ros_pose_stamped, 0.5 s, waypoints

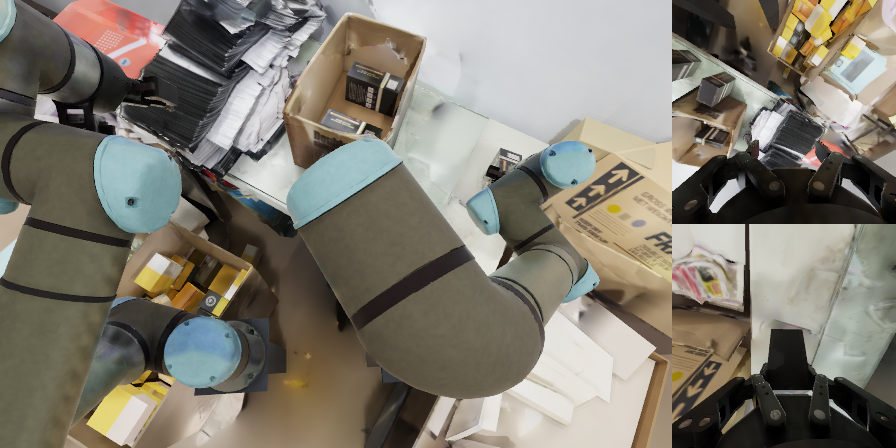R 343 -463 118, 36 -19 -91, 46 89 0, 60. L 371 271 410, 48 0 -88, 2 100 1, 87. Camera -45 -8 871, 38 -4 -92, -6 -100 2
right_pose: {position: {x: 0.3429, y: -0.4632, z: 0.1177}, orientation: {x: 0.232, y: 0.950, z: -0.052, w: 0.203}}
right_gripper: {position: 0.0604}
left_pose: {position: {x: 0.3714, y: 0.2707, z: 0.4100}, orientation: {x: 0.009, y: 0.969, z: 0.004, w: 0.245}}
left_gripper: {position: 0.0871}

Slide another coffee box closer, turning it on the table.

right_pose: {position: {x: 0.3059, y: -0.4449, z: 0.0697}, orientation: {x: 0.236, y: 0.972, z: -0.001, w: 0.003}}
right_gripper: {position: 0.0596}
